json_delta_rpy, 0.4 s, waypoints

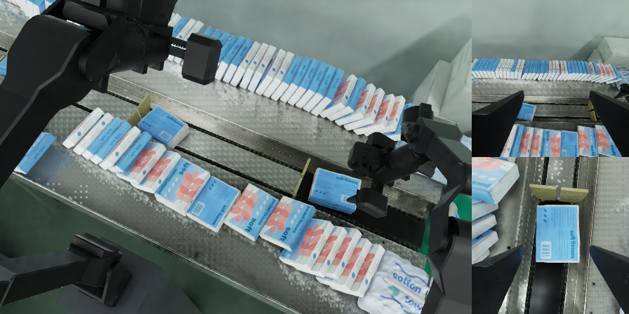R 427 -111 103, -7 39 -92, 99 12 -3, 86. L 350 253 445, 78 0 -63, 2 -100 2, 86. Camera -1 -13 864, 43 21 -88, 43 -90 0

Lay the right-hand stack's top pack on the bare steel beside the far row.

{"right": {"position": {"x": -0.9, "y": 2.2, "z": -3.8}, "rotation": {"roll": 0.5, "pitch": 0.1, "yaw": 0.7}}, "left": {"position": {"x": 75.6, "y": 75.8, "z": -107.7}, "rotation": {"roll": 5.4, "pitch": 21.0, "yaw": 3.0}}}
